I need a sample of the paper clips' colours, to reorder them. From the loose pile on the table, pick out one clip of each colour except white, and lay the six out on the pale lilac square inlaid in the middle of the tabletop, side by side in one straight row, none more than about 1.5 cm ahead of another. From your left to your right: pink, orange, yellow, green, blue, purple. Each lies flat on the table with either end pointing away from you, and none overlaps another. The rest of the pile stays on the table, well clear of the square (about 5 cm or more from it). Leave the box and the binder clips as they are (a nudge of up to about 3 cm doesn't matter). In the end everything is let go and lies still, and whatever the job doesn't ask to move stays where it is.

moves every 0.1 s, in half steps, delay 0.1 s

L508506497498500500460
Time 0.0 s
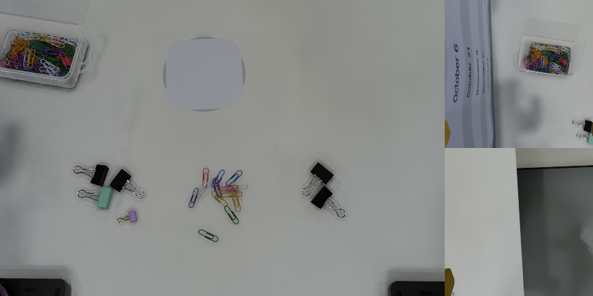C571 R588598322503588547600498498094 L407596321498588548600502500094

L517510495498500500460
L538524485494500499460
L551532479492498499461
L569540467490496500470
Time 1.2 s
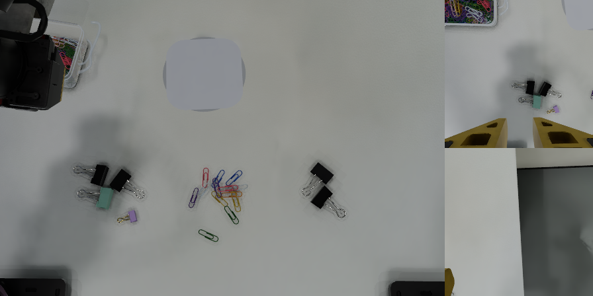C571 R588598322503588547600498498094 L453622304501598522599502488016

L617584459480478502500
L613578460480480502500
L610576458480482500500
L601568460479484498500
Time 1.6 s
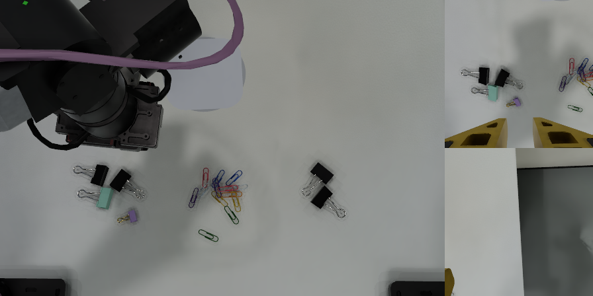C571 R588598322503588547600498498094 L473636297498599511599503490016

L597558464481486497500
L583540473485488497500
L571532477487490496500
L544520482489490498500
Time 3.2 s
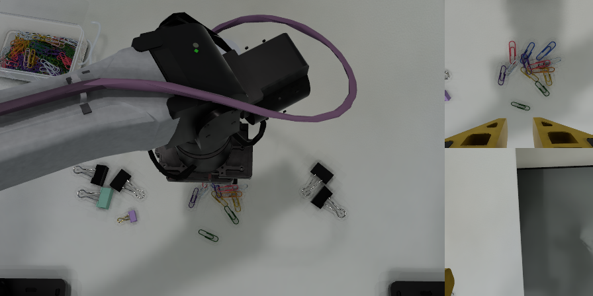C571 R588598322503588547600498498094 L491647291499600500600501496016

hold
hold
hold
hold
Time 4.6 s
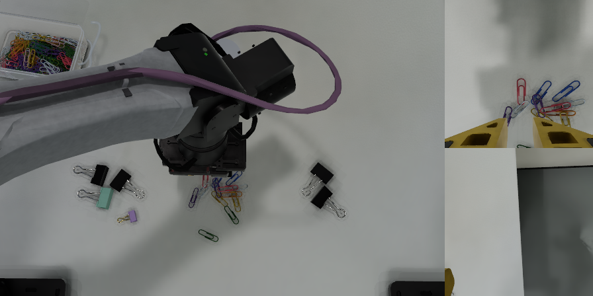C571 R588598322503588547600498498094 L489662297497600498600503497016

L504528509503502495500
L499518508
L497512505
L494512503
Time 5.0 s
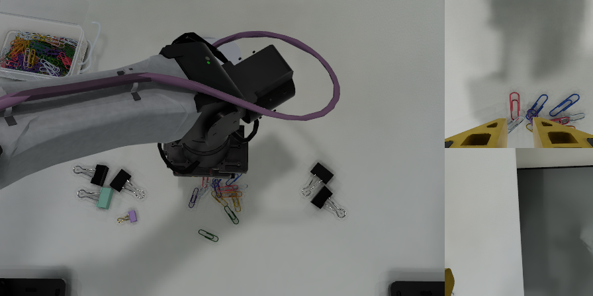C571 R588598322503588547600498498094 L490665297499600499600501497016

L492512503
L492512501
L492508501
L496504503
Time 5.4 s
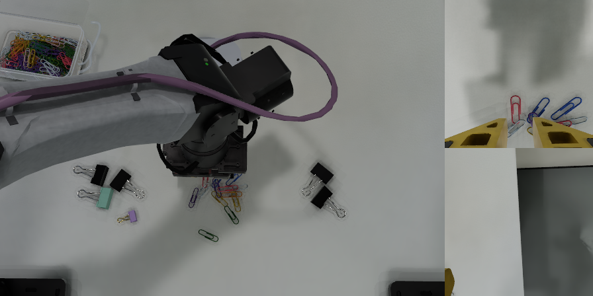C571 R588598322503588547600498498094 L490666298499600499600501497016

hold
hold
hold
hold
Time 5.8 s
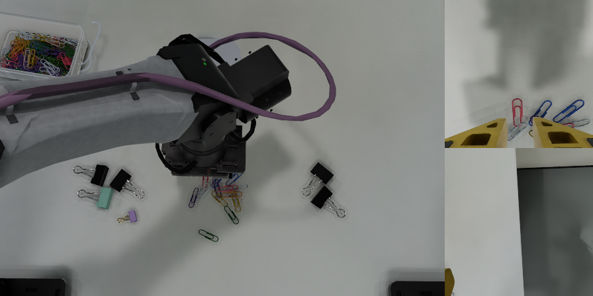C571 R588598322503588547600498498094 L490667298499600500600501496016

L498504500
L496508501
L496516501
L498520500
L500522502
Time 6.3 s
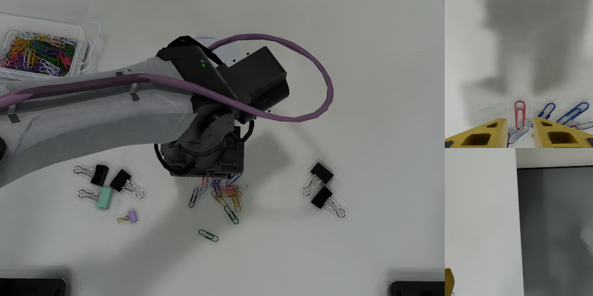C571 R588598322503588547600498498094 L489668298499600499600501496016

L502522502
L503518504
L503514504
L503510504
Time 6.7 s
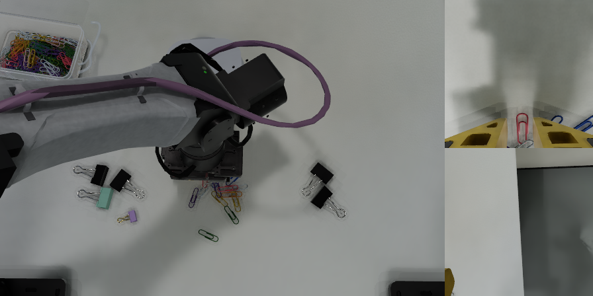C571 R588598322503588547600498498094 L489671298498600499600502496016

L502508502
L502506502
L500504500
hold
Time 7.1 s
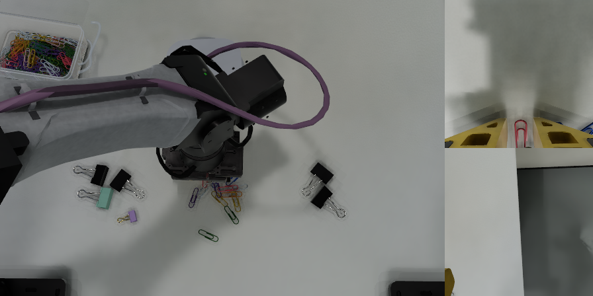C571 R588598322503588547600498498094 L489672298499600500600501496016

hold
hold
L500500500500500500490
L500498500500500500490
hold
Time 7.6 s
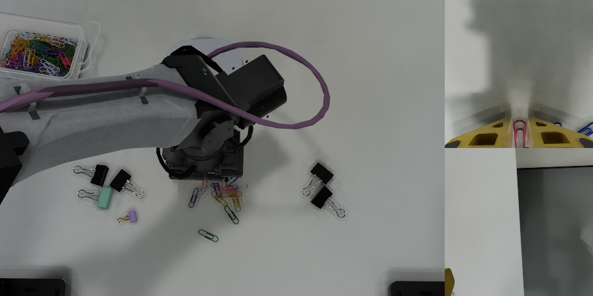C571 R588598322503588547600498498094 L489672298499600500600501496008

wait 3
L498498498500500500507
hold
hold
L498498500
L498496500
L499494504
L499490508
L500484510
L500478514
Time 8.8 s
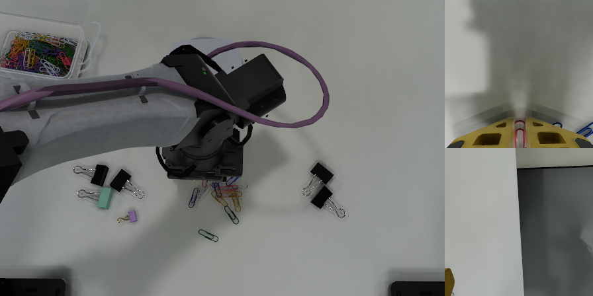C571 R588598322503588547600498498094 L489672298499600499600501496006

L505470515
L511460514
L507462525
L502464534
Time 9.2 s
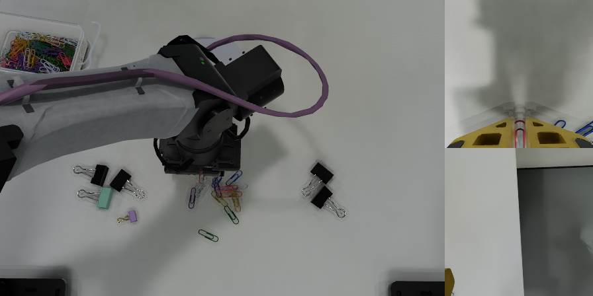C571 R588598322503588547600498498094 L488670299498600498600502496006

L492464560
L486464582
L478472603502500500500
L473484612
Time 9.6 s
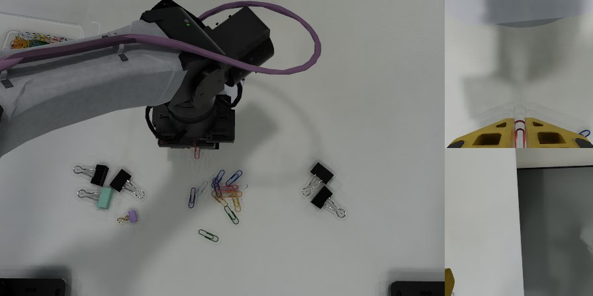C571 R588598322503588547600498498094 L486665309500600499600500499006

L469504613
L467516611498506502500
L473522600498506502500
L477522589500506502500
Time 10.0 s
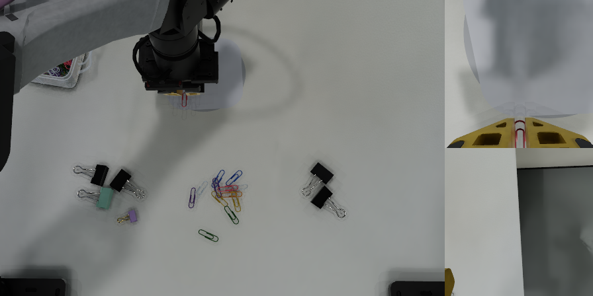C571 R588598322503588547600498498094 L480667331499600499600501502006

L489520563500508500500
L496518543500508500500
L500514522500506500500
L506510513
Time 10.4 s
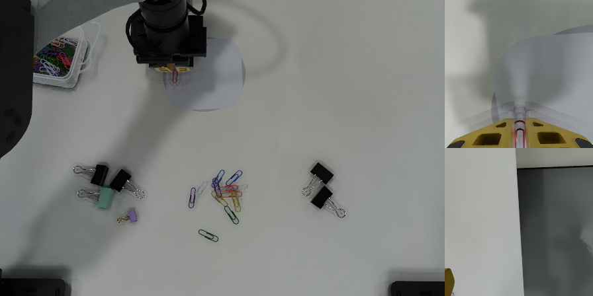C571 R588598322503588547600498498094 L477671339499600498600501500007

L508504509
L508502509
L508502509
L508502509
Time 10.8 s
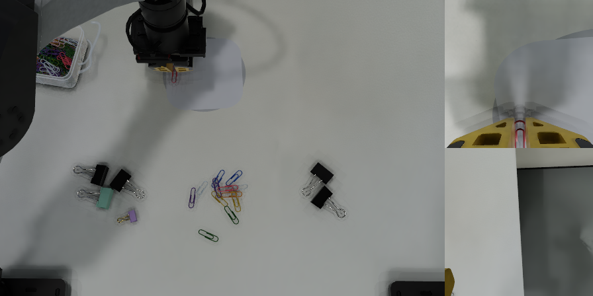C571 R588598322503588547600498498094 L477671339499600498600501499007

L508502511
L508500509
L505498505
L503498504
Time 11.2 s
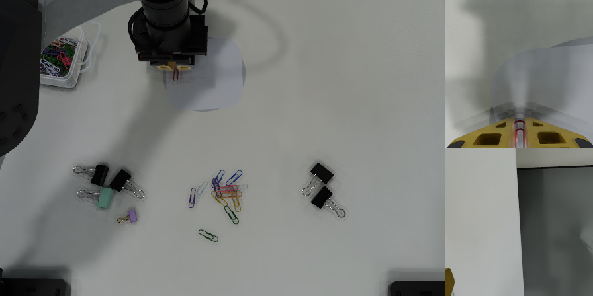C571 R588598322503588547600498498094 L477671340499600498600501499007

hold
hold
L502500502502500500514
L502500500502500500514
L502500500500500500509
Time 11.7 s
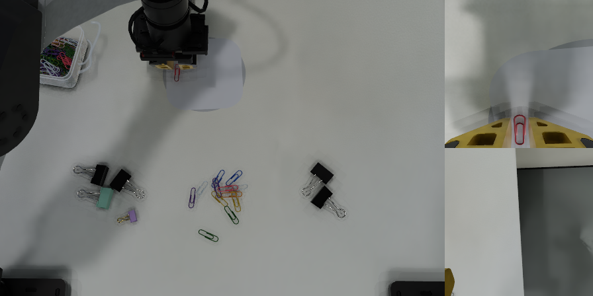C571 R588598322503588547600498498094 L478671340499600499600501499015

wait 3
L500494498
L500490498
L499478496
L499470492
